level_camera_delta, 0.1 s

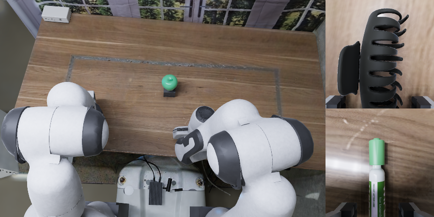R 155 1142 294, -1 100 -2, 100 1 6, 43. L -302 1139 368, -2 100 -1, -11 1 99, 68. Camera 1163, 1 94 35, 100 -1 0

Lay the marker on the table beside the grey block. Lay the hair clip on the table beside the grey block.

R498505506502499500501 L499500504501500498501
